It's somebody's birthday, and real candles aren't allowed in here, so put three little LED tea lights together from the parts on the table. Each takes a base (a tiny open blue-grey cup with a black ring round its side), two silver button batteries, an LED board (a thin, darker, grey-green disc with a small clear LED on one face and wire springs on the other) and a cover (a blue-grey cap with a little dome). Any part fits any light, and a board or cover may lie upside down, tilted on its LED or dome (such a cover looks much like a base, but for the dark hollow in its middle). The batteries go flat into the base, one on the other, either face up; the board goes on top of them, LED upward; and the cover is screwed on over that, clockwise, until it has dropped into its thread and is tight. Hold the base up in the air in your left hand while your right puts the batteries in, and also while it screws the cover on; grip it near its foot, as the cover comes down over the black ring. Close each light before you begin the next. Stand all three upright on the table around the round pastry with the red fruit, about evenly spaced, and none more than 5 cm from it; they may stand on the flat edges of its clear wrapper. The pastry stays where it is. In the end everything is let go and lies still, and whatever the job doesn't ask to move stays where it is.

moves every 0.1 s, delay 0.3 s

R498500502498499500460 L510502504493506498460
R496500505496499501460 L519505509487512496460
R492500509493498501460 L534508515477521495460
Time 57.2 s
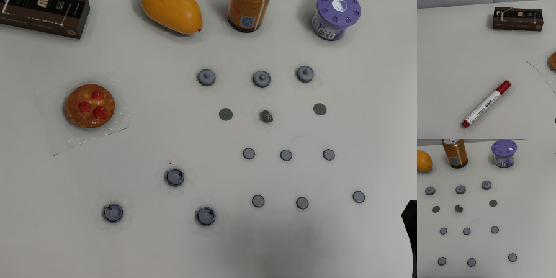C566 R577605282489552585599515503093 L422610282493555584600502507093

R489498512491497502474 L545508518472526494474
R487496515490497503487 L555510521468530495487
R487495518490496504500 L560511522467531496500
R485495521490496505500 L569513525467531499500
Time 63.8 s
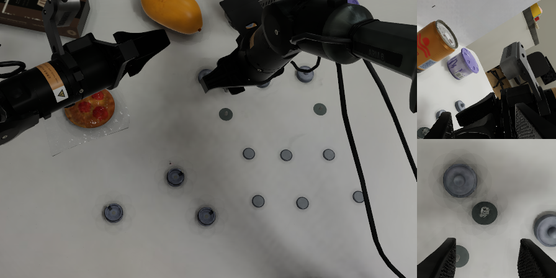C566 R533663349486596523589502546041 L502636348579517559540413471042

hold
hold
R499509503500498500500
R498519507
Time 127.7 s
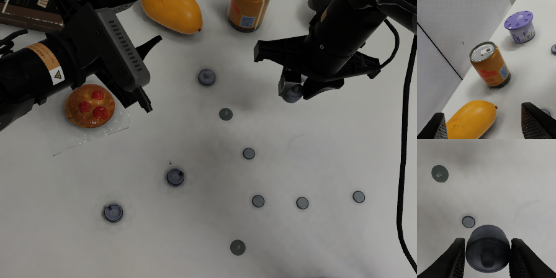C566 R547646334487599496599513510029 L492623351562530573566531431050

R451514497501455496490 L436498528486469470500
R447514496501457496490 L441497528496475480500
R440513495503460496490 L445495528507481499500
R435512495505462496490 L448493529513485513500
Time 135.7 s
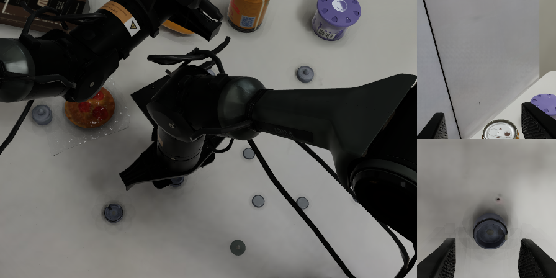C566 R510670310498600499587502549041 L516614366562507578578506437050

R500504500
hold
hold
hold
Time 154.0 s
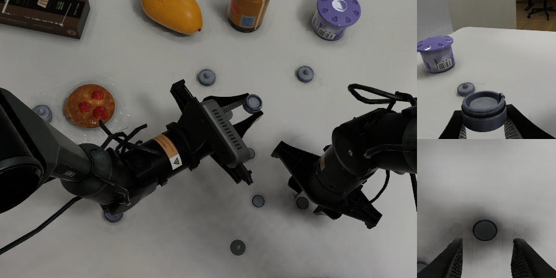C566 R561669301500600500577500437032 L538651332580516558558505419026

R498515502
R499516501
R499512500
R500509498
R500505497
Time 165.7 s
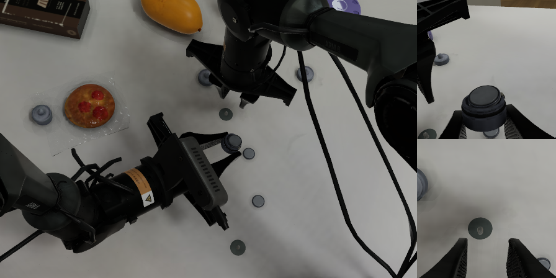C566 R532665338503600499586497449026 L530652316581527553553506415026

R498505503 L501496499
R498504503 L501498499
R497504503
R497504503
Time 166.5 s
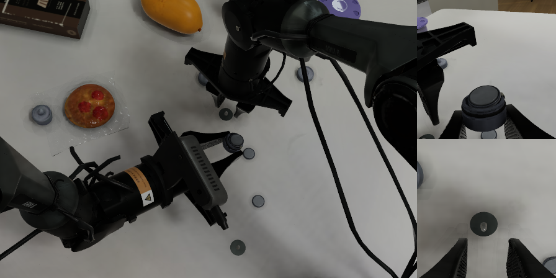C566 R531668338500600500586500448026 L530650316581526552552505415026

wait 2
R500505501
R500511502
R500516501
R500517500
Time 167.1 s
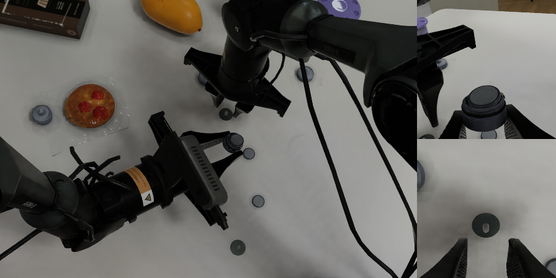C566 R531669338499600500586501448026 L530650316581526552552505415026

R501513499
R501510498
R502506497
R502504497
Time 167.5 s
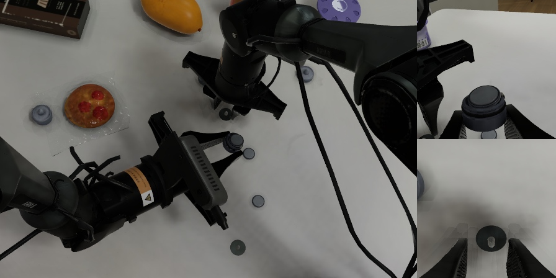C566 R530673339499600501586502448026 L530650316581526552552505415026

R502502497
R502502496
R502502497
R502502497
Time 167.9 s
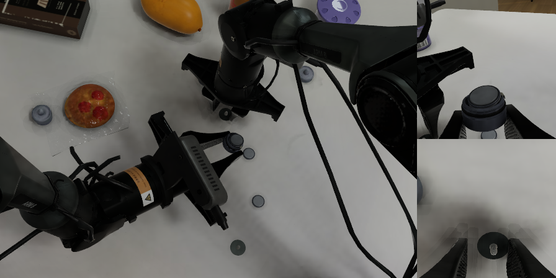C566 R530674339499600501586502448026 L530650316581526552552505415026

R502502497
R502501498
hold
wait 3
R500500499500500500474
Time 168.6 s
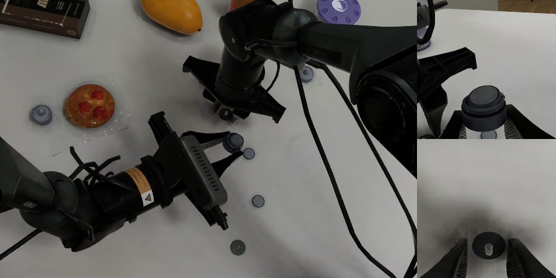C566 R531674339499600500585501448026 L530650316581526552552505415026

R500500499501500500474
R500500500501500500489
hold
R499493500
R499486500
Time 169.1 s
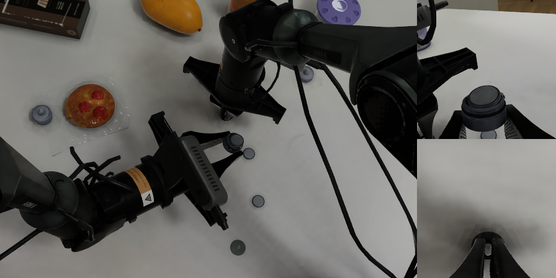C566 R531674339499600500585501448003 L530650316581526552552505415026

R505475498499504501498
R511467496498508502498
R523456491496514503498 L502482502501499495490
R532449487495519504498 L505464503502499491490
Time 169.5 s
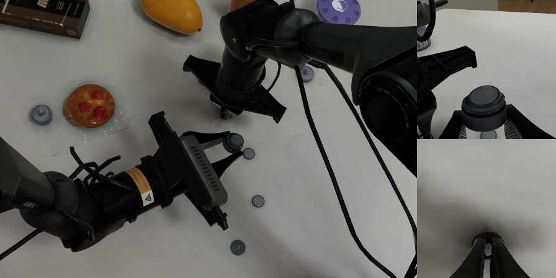C566 R531672339498600502585502448003 L530650316581526552552505415026

R538444484494521504498 L508439505504498484490
R540442482495521505498 L509422506504497479490
R541443481496521505498 L509411508504497476490
R542443480497521506498 L509405509505497474490
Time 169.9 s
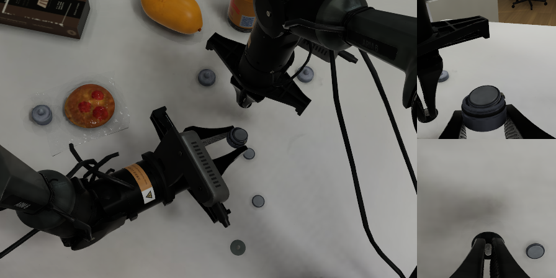C566 R542654337493600499572504431003 L532638316583517553553502415026

R535453482499517505498 L507404508504498474490
R527462485499514504498 L506406507504498474490
R515478489499508502498 L503421505503499478490
R506489493498504501498 L502437504502499483490
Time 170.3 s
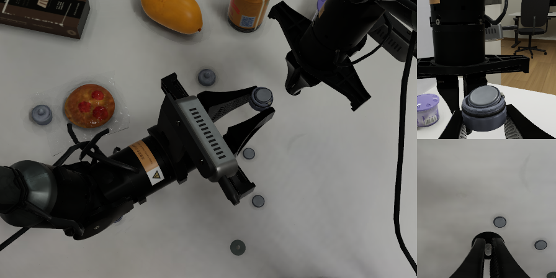C566 R554638333488599501556507418003 L535612318584494554554494416026

R501496495 L500464503501499490490
R500498496 L500483503500499495490
R500498497 L500495503
R500498497 L500497503
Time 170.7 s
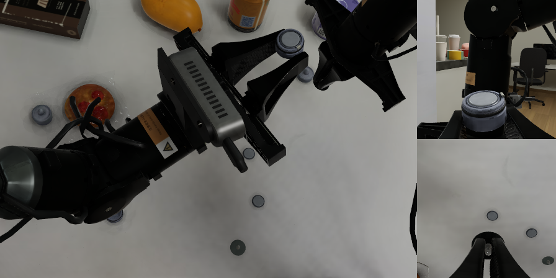C566 R557633331486599502551508414003 L536590319580475554552486416026

R500498497 L500496503
R500498499 L500497503
R500498500 L500497502
L500498502
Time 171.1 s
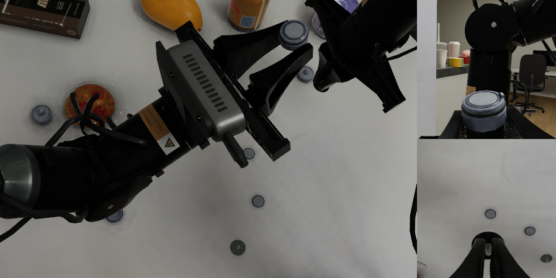C566 R557633331486599500550507414003 L536590319580475554552485416026

hold
hold
hold
hold
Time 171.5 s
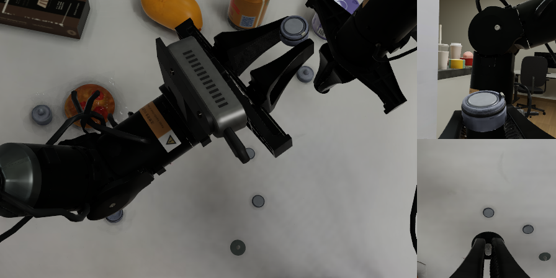C566 R557632330486599500550507414003 L536589320580474555553485416026

R502499501501501500498 L504515503499500503490
R504499501 L508529507499499506490
R506499502501502501498 L513552511499499511490
R508500502501503501498 L516569515499499514490
R508501502501504500498 L517576516499499515490
R508502501502503500498 L517576515500499514490
R506505501 L518573514500501513490
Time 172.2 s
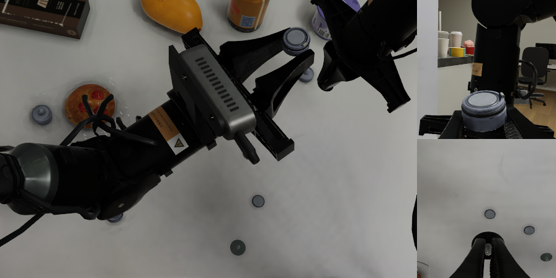C566 R559632331486599501547508412003 L539602323581483556555486417026

R506507501501501499498 L519573514501501512490
R501511501501499498498 L523571514502503511490
R498515501500497498498 L527570513504503511490
R493519501499495499498 L527556510506504510490
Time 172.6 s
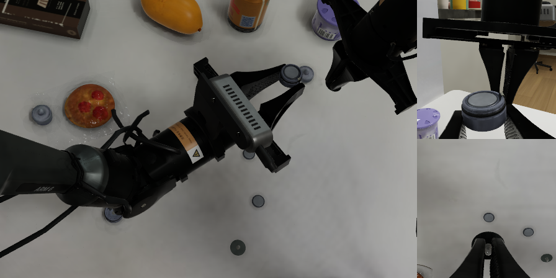C566 R561632331486599502545508411003 L546630328582499557556493418026

R490521500499494500498 L525545507507504509490
R491518500499495500498 L515527503505503507490
R494512500500496500498 L507514501503502504490
R494514500 L501508500502502502490
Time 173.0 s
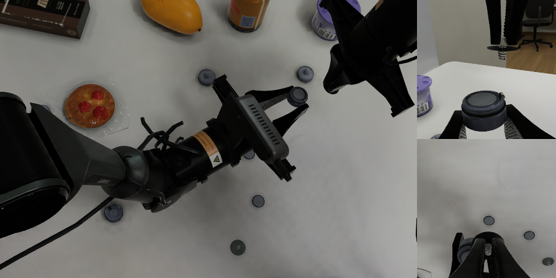C566 R560636331486599501547507412003 L555646332584504554554502416026

R491519500 L500506500
R491519499 L499507500
R492517499 L499507500
R495512500 L499504500
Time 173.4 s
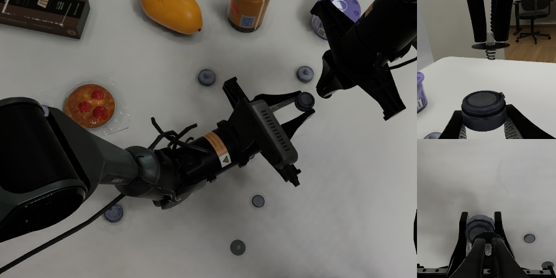C566 R559639330486599501549508413003 L556648332585504553553504415026

R496508500
R497507500
R497507499
R497507499
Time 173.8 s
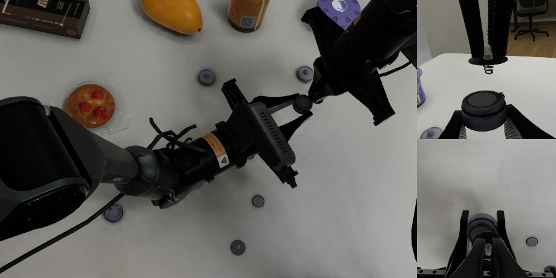C566 R558640330486599501549508413003 L556650332585505552552505415026

R497507499
R498505500
R499503500
hold
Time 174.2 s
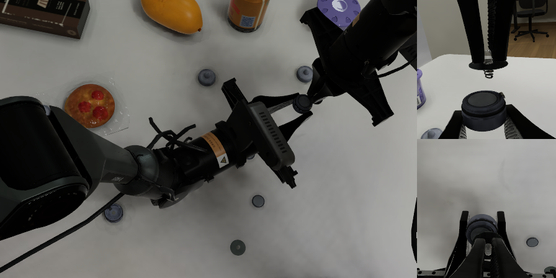C566 R557641330486599501550508413003 L556649332585505552552505415026

hold
hold
hold
R497504501
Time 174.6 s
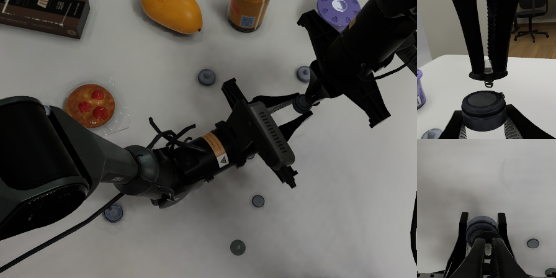C566 R557643330486599501550508414003 L556649332585505552552505415026

R495507502
R495507502
R497506502
R499503501
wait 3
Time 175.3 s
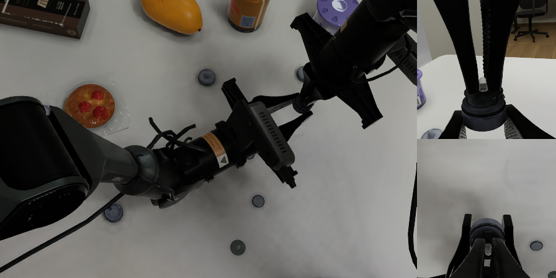C566 R556644331486599501550507414003 L556649332585505552552505415026

R499500500
hold
hold
hold
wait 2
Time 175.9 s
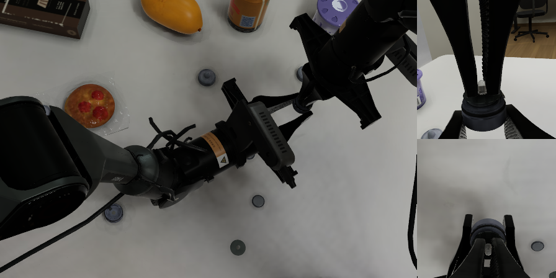C566 R555645331486599501550508414003 L556649332585505552552505415026

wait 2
R500499500499500500514
R500499500499500500510
R500499500499500500505
R500498501
R500492502
R501487501
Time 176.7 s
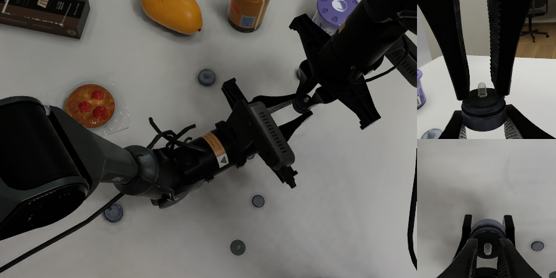C566 R555645331486599500550507414013 L556649332585505552552505415026

R494486505501500500533 L501506498498500501490
R487486509502500501533 L502512496496500502490
R475492518504496501519 L502512494495500502490
R467499524504491500500 L502510492495501501490
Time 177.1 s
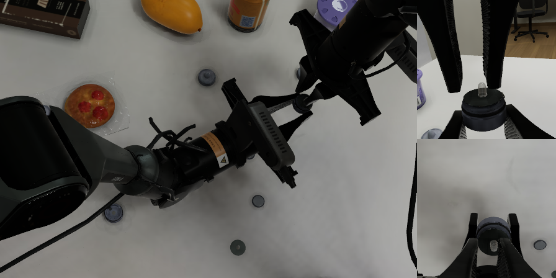C566 R554642333485599502549509414034 L556650332585505552552505415026

R460514530503484497500 L500500491497501501490
R456525534503479495500 L496493491499500502490
R457534535502476492500 L491487491501500502490
R459540534501474490500 L489479493
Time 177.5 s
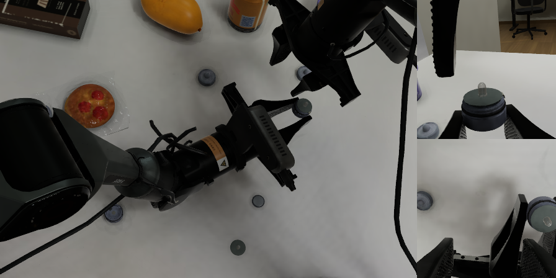C566 R542643341484599504558512419045 L556652331586507551551504414026

R466538529500477490500 L488479495502499499490
R473536523500480490500 L487480496
R483527515500486492500 L489484498
R490519511500490493500 L490486499501499498490
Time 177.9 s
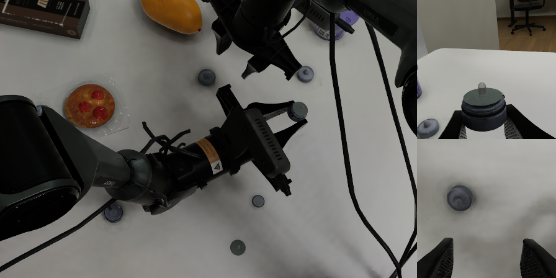C566 R528656351491600503575509435045 L553648328586508551551506414026

R497515506500494495500 L493490501
R501514503500496497500 L496492501
R504509500500497498500 L498493501
R503504501 L499494500
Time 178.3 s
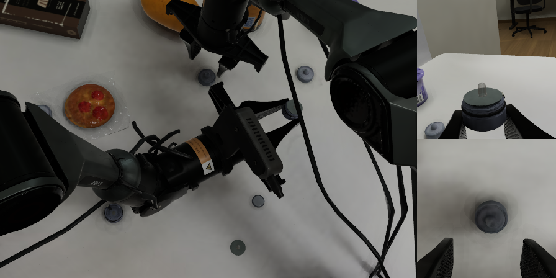C566 R522665356496600502583504444045 L550645328585507552551506414026

R503501501 L499494500
R503500502 L499494500
R503500502 L499495500
R503500501 L499497500
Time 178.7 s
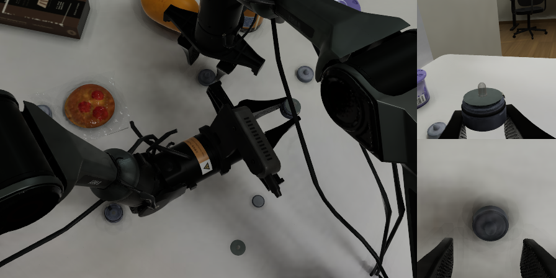C566 R522667355498600500583502445045 L550645328585506552551506414026

R503500501
R502500501
hold
hold
